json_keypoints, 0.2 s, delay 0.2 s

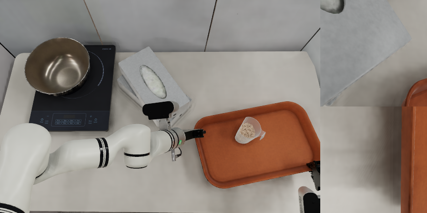R 269 -440 68, 52 -11 -85, 85 18 50, 8. L 382 -95 70, 34 -50 -79, -11 -86 50, 11. Camera 158 -1 858, 37 3 -93, 1 -100 -3
{"right": {"points": [205.8, -426.9, 169.2, 256.5, -442.1, 60.5, 280.5, -437.1, 74.7]}, "left": {"points": [340.9, -34.7, 165.0, 380.0, -108.2, 77.3, 383.4, -81.8, 62.0]}}

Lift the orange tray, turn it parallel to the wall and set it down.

{"right": {"points": [165.2, -413.6, 164.7, 216.4, -434.7, 57.8, 233.7, -433.7, 67.7]}, "left": {"points": [352.5, -43.9, 159.9, 383.7, -116.9, 69.4, 388.0, -100.1, 59.5]}}
